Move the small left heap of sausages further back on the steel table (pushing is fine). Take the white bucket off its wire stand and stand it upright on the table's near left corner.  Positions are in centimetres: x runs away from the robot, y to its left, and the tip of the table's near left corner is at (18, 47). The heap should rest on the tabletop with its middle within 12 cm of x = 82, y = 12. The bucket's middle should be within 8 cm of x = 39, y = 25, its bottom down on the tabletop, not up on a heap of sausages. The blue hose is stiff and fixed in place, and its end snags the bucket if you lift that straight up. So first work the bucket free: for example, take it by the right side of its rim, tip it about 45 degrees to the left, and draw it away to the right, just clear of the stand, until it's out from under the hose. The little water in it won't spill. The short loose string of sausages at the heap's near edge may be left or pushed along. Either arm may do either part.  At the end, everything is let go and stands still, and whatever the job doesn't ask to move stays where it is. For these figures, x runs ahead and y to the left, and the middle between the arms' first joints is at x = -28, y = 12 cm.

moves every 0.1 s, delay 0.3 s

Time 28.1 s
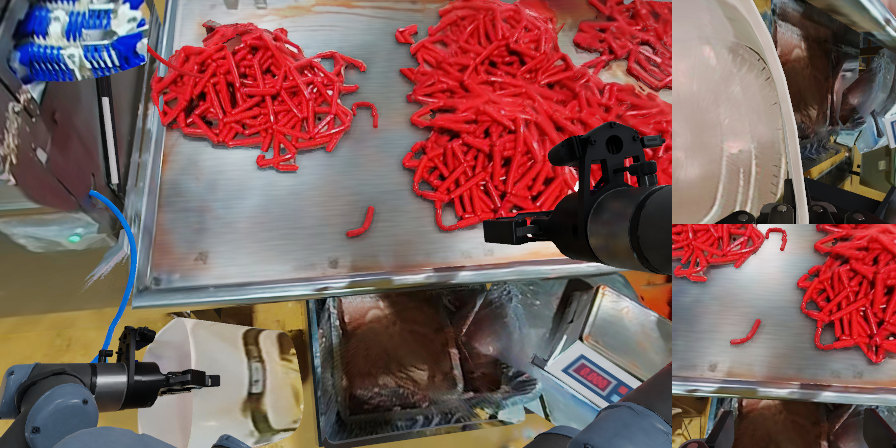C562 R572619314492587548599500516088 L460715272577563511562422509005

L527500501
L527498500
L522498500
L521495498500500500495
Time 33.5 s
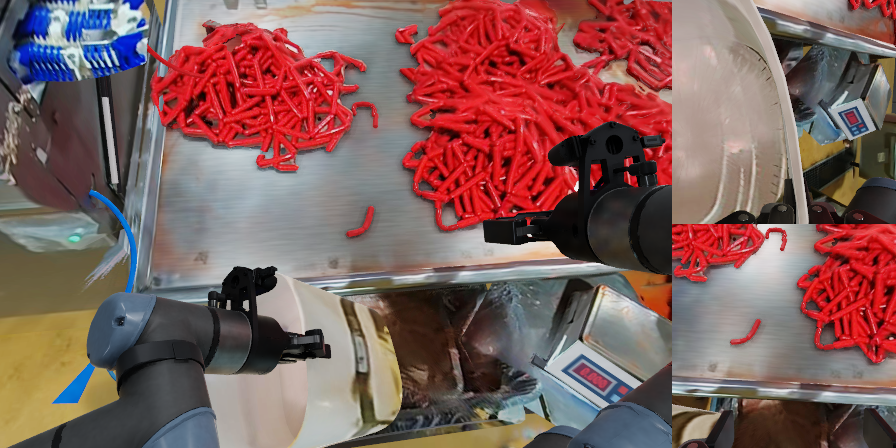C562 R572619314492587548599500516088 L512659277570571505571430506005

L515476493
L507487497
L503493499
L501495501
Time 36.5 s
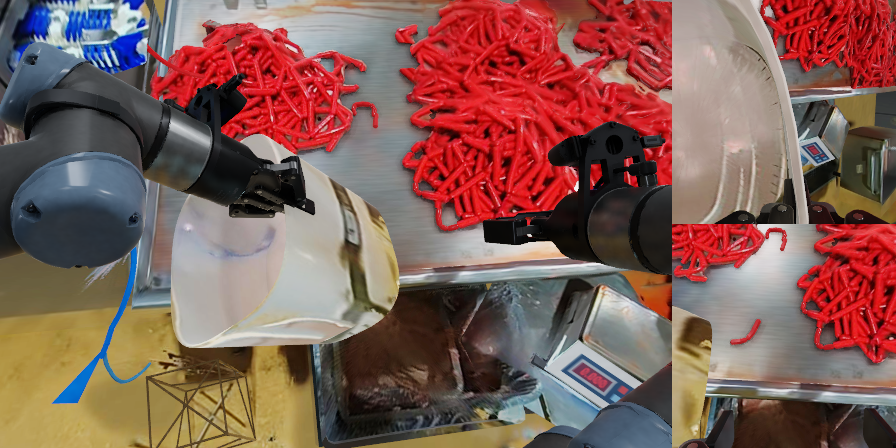C562 R572619314492587548599500516088 L500621321571570506570428507005

L421517597
L421521592
L430523577500498500496
L446520557
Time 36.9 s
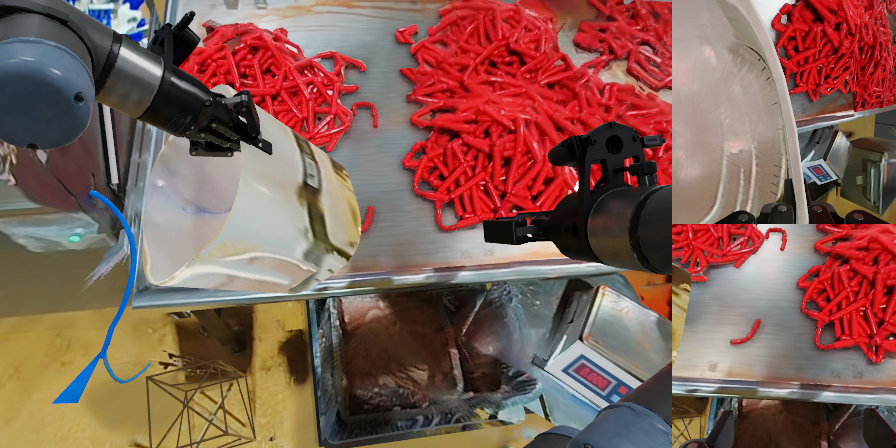C562 R572619314492587548599500516088 L484620345571570508569428508005

L464514536
L479509520
L488505509
L494502504
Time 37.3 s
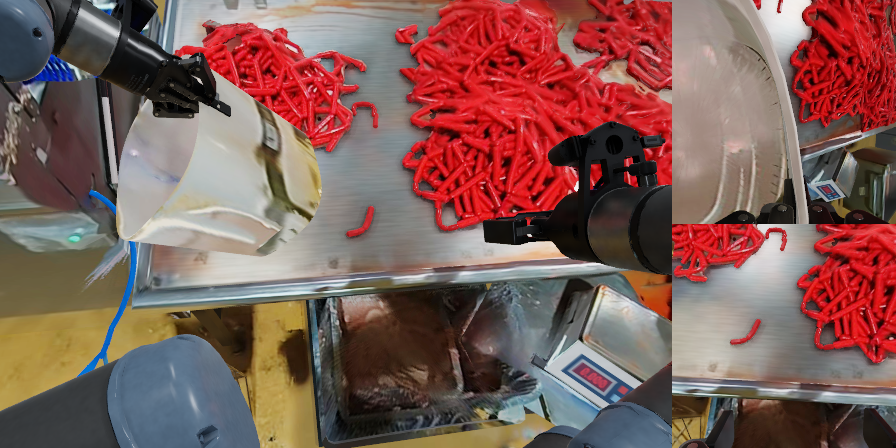C562 R572619314492587548599500516088 L467625364571570509569428509005

L496501501
L498500500
hold
hold
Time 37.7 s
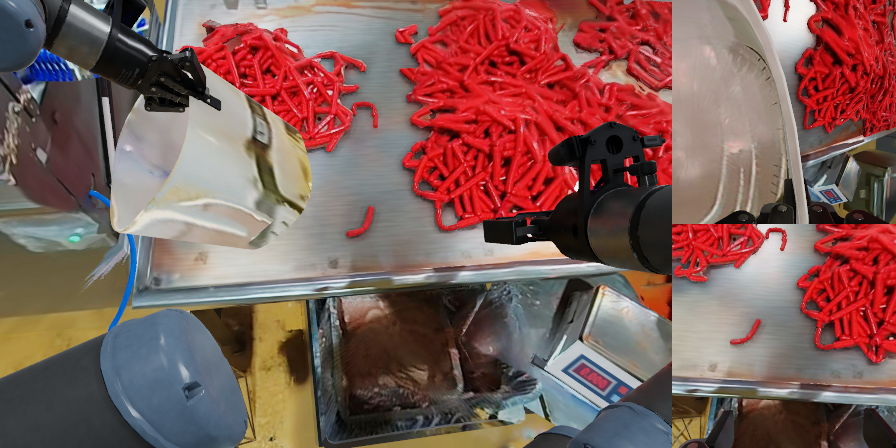C562 R572619314492587548599500516088 L463627367571570509569428510005

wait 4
L498500500499500507496
L498500500498500514496
L498500500498500520496
L499500500498500525496
L499499500498500527496
L499499500497500528496
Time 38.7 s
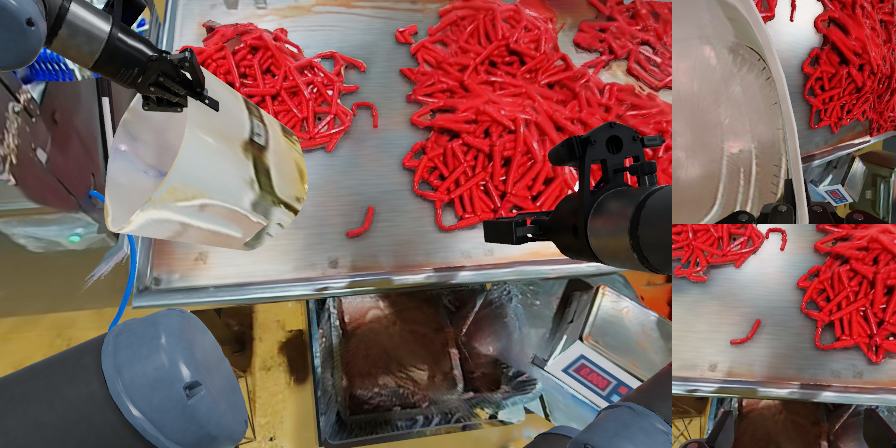C562 R572619314492587548599500516088 L462628367568573509572432511005

L500499501498499521496
L500500500500500500496
L500500500500500500496
hold
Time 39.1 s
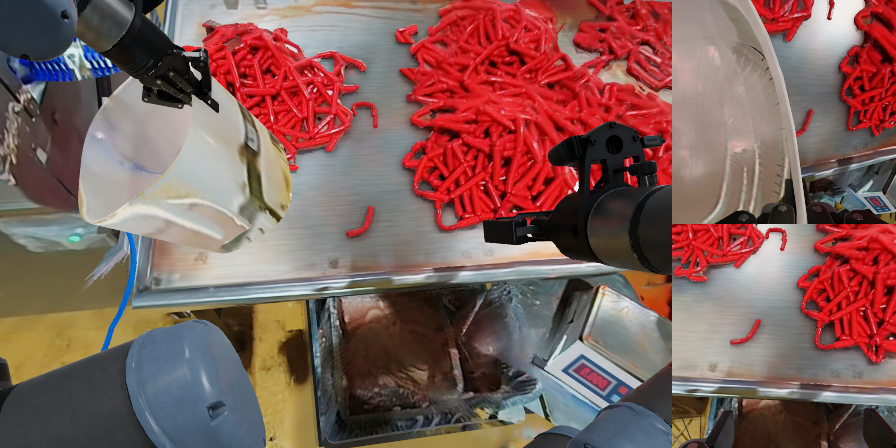C562 R572619314492587548599500516088 L462628367553585506584447512004

L500498500501500497496
hold
hold
hold
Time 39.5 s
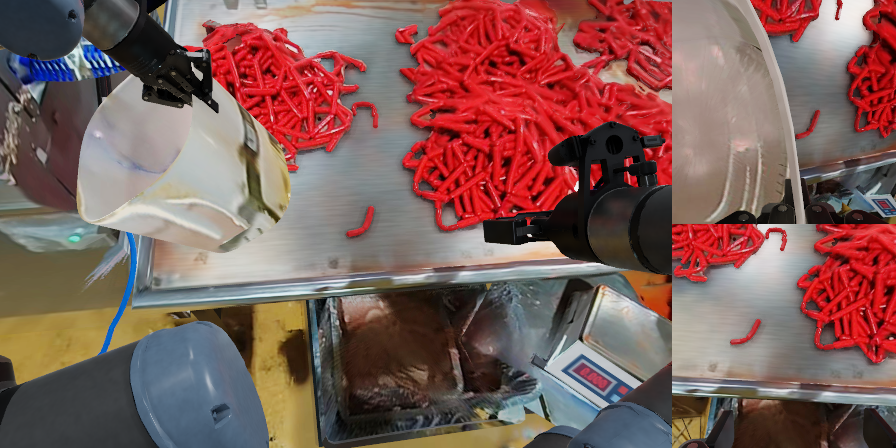C562 R572619314492587548599500516088 L462628367551586506585449512004

hold
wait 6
L500500501499500506496
L499501500499500513496
L499501500499500513496
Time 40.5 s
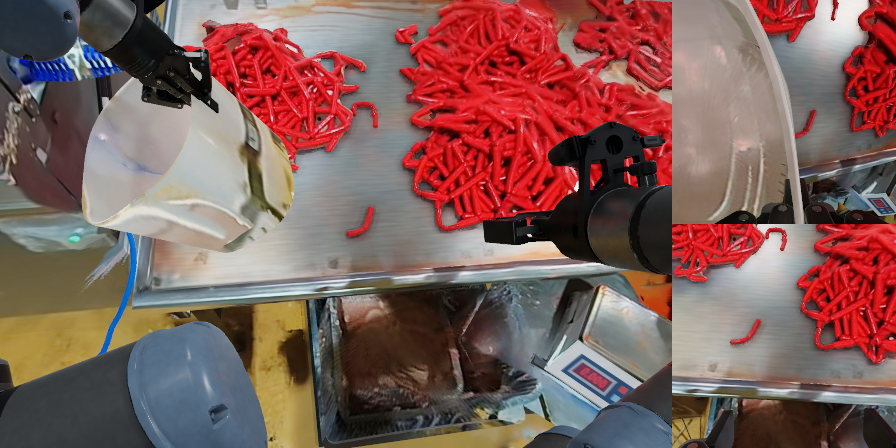C562 R572619314492587548599500516088 L462628367552585507584448512004

L499500501500500510496
L499499501500500506496
L500498501500500503496
hold
L505508502500500503496
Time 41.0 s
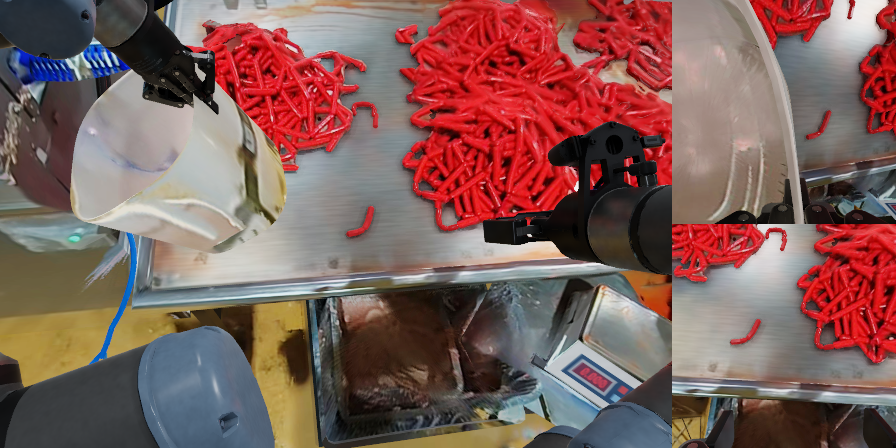C562 R572619314492587548599500516088 L461629367544590506589455513004

L516529504499500508496
L526548505498500512496
L530554504498500513496
L524543503499500510496
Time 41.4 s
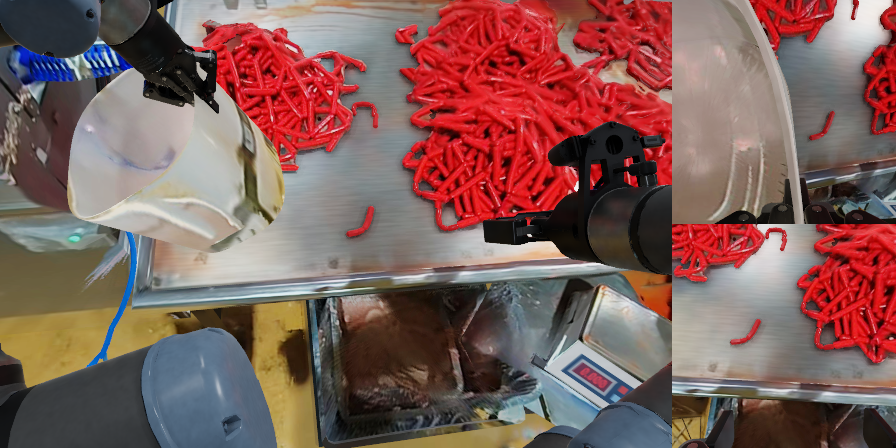C562 R572619314492587548599500516088 L462629367542590506590457513004

L516528501499500507496
L508515501500500504496
L504507500
L501504500
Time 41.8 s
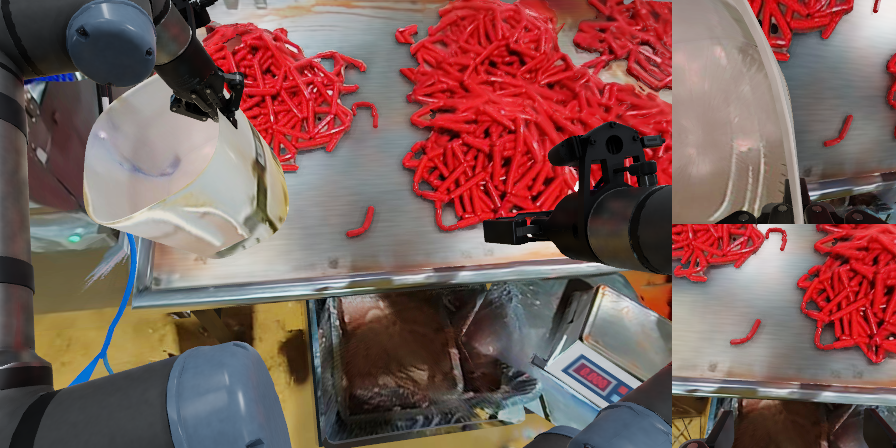C562 R572619314492587548599500516088 L468640368534594504593466513004

hold
hold
L508508501498500504496
L530525505495500512496
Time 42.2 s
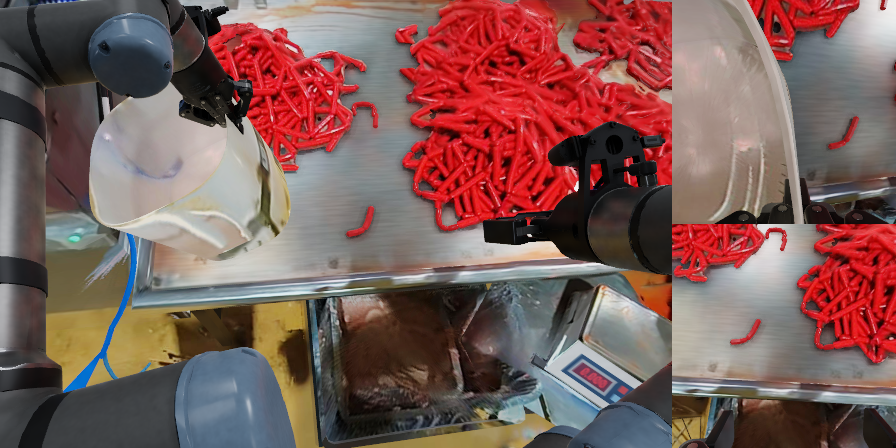C562 R572619314492587548599500516088 L470643369532595504594468513004

L559545509493501523496
L585562513493500532496
L597565514496500536496
L588557511499500532496
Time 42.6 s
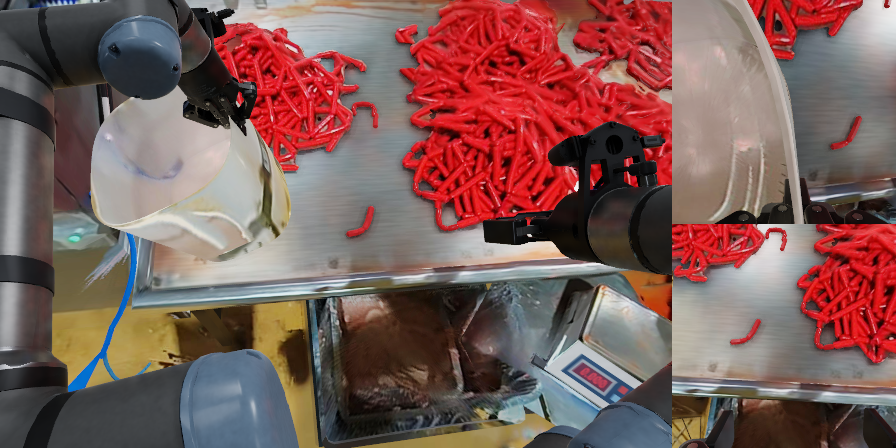C562 R572619314492587548599500516088 L472645369529596503595471514004

L565540508501500523496
L541524505502500515496
L521513503501500508496
L510507502501500504496
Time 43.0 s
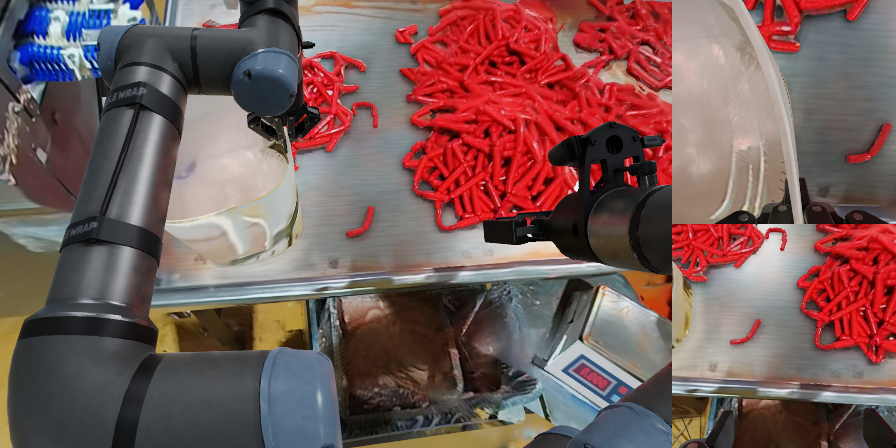C562 R572619314492587548599500516088 L493659372503600497599498514005

L504504502
L501502501
L500502501
L499502501
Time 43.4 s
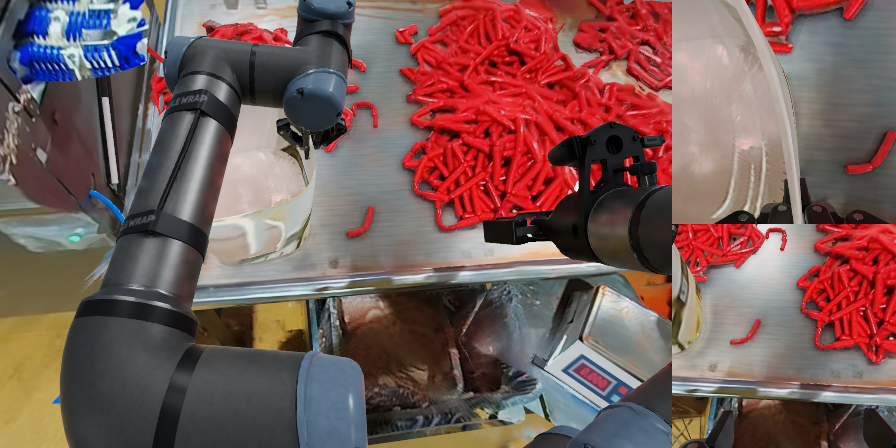C562 R572619314492587548599500516088 L500663373494600499599506514005

L499502500
L499502500
L499502500
L499502500
L499502500
L499502500
L499502500
L499502500499500501540
L499502500499500501540
L500501500499500500540
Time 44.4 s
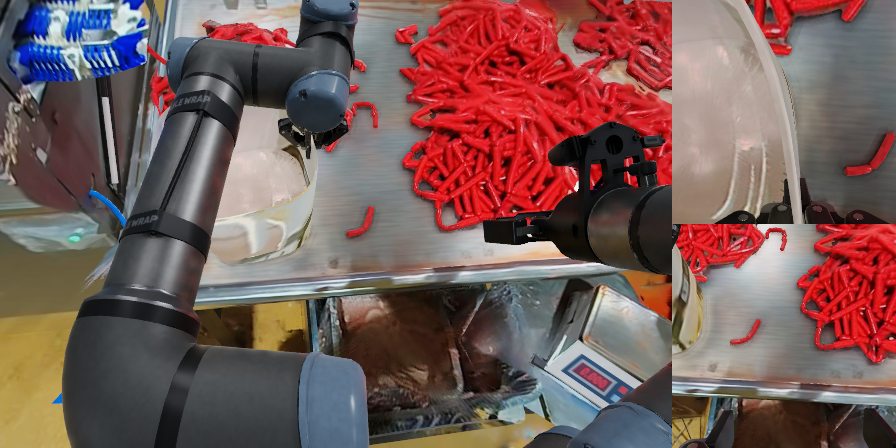C562 R572619314492587548599500516088 L501663373493600499599507514005

L500499500500500500540
L500500500500500500536
L500501499499500500522
L500501500499500500509
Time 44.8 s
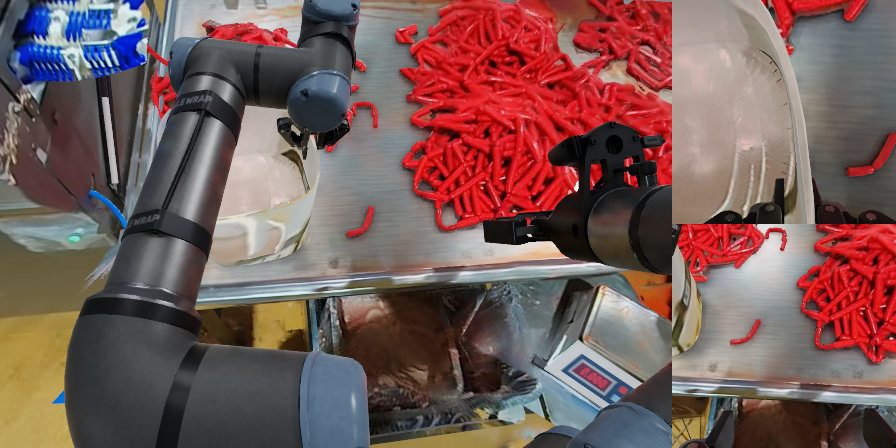C562 R572619314492587548599500516088 L500663373492600499599508514024

L501501499499500499508
hold
L501502499
L501502499
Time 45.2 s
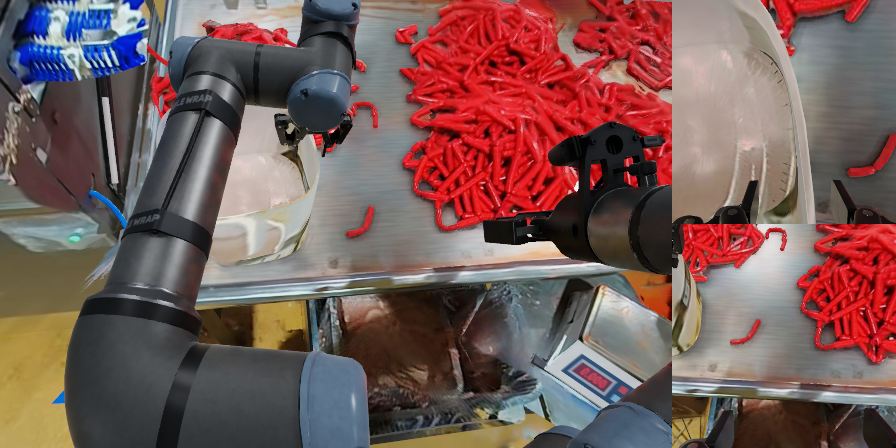C562 R572619314492587548599500516088 L500663373492600499599508514053

L501502499
hold
hold
hold
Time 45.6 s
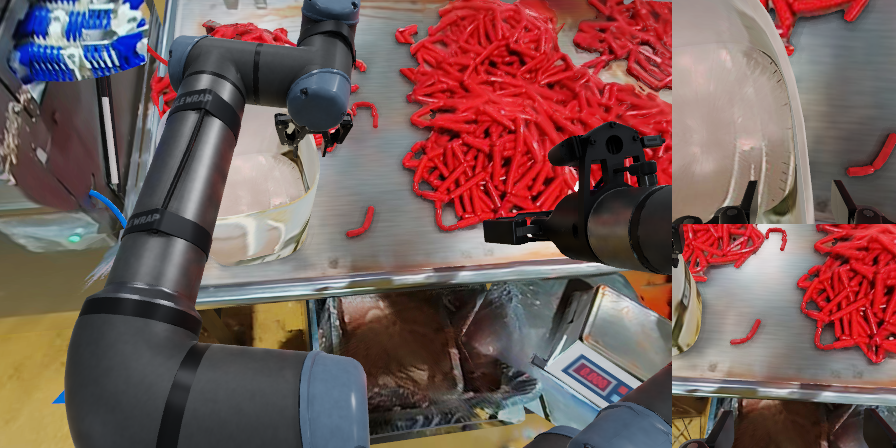C562 R572619314492587548599500516088 L500663373493600499599508514053

hold
hold
hold
hold
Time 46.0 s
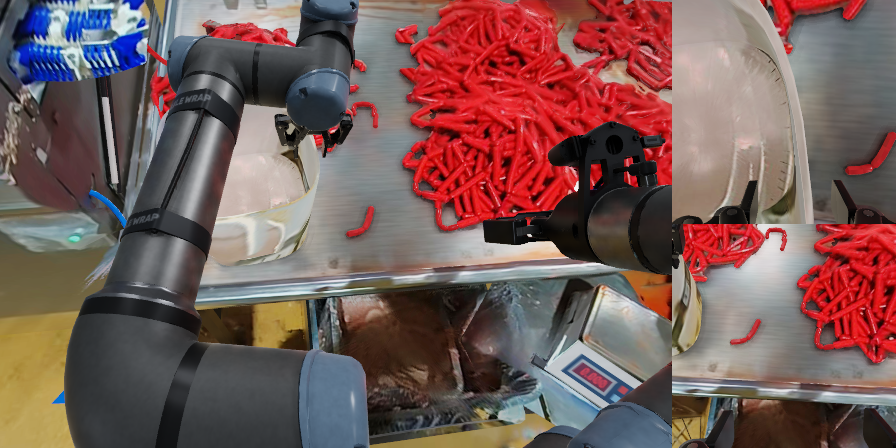C562 R572619314492587548599500516088 L500663373493600498599507514053

L500492502
L502474504
L503449505
L505428504
L506419501
L506428498
L504448497
L503468497
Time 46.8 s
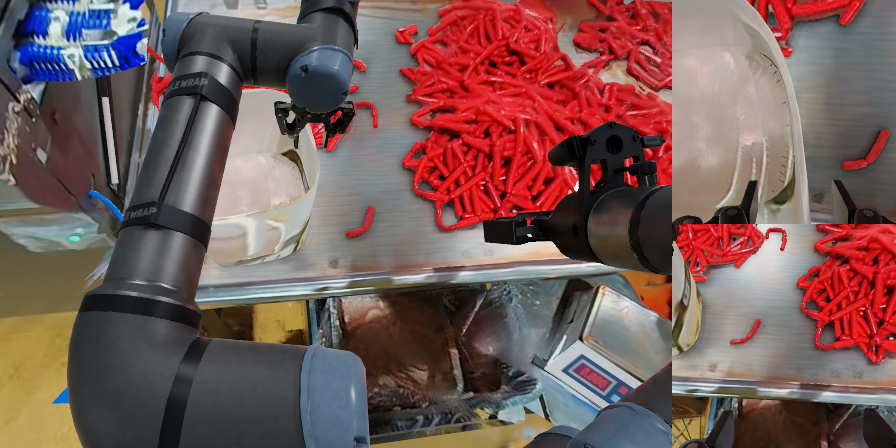C562 R572619314492587548599500516088 L501654374493600498599507514053

L502482498
L501491499
L501495500
L501497500
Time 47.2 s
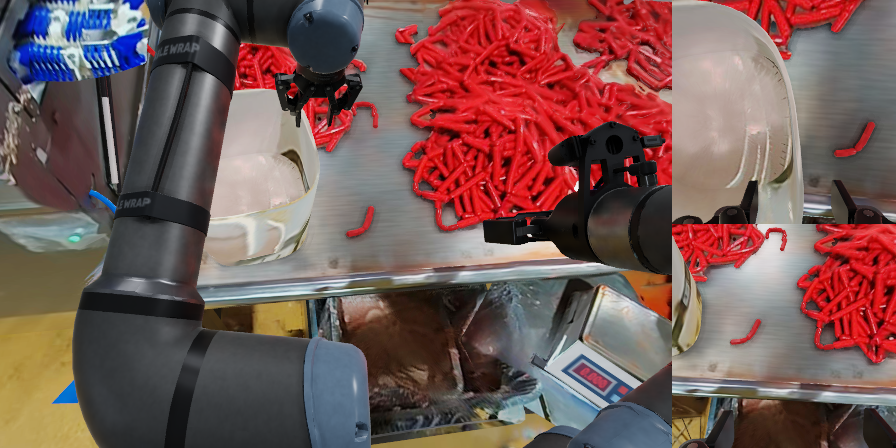C562 R572619314492587548599500516088 L502640373493600498599507514053

L501498501
L501498501
L501498501
L501498500
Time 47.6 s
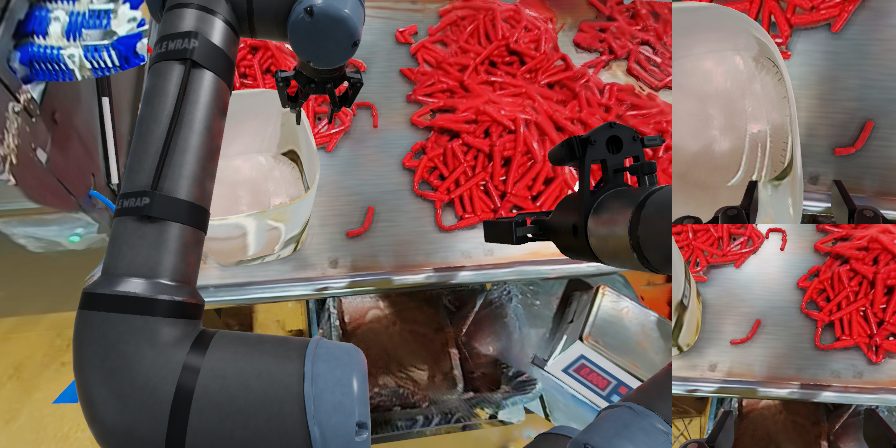C562 R572619314492587548599500516088 L502639373493600498599507514053

hold
hold
hold
hold
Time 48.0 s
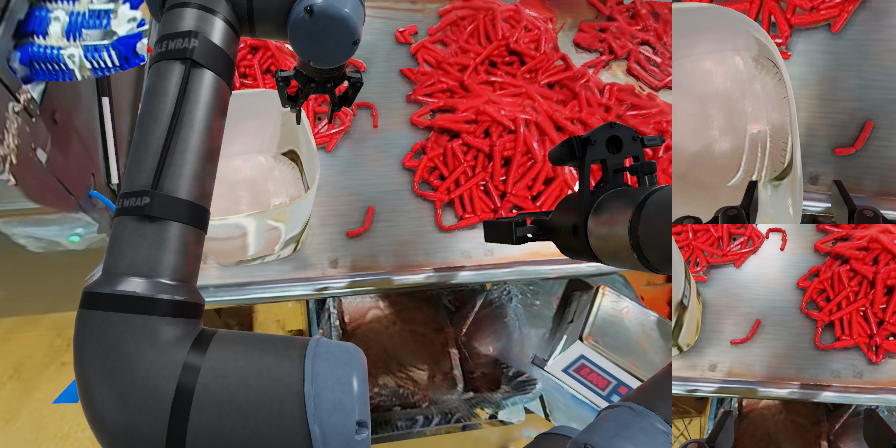C562 R572619314492587548599500516088 L502639373493600498599507514053

hold
hold
hold
hold
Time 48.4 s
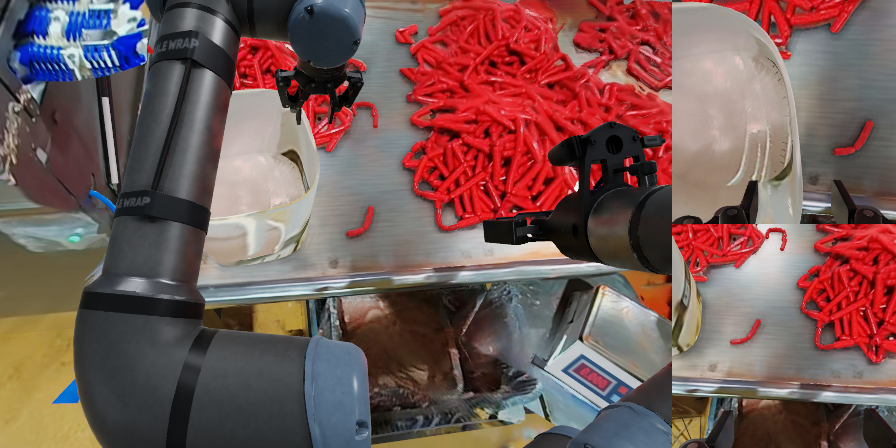C562 R572619314492587548599500516088 L502639373493600498599507514053

hold
hold
hold
hold
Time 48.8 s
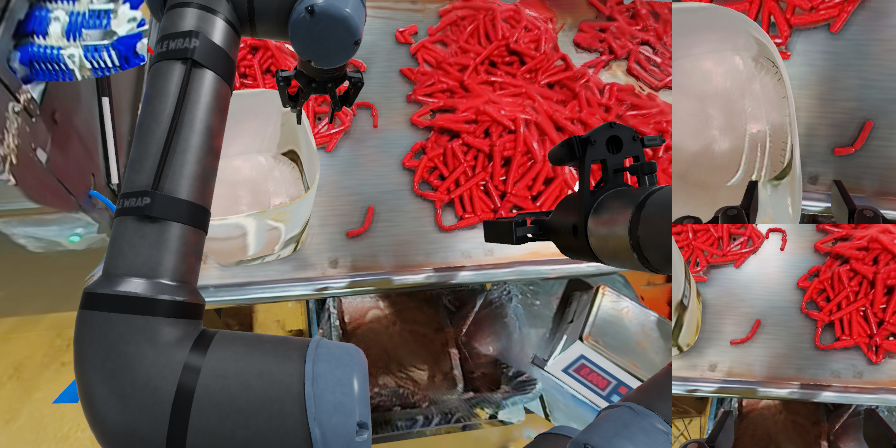C562 R572619314492587548599500516088 L502639373493600498599507514053

done
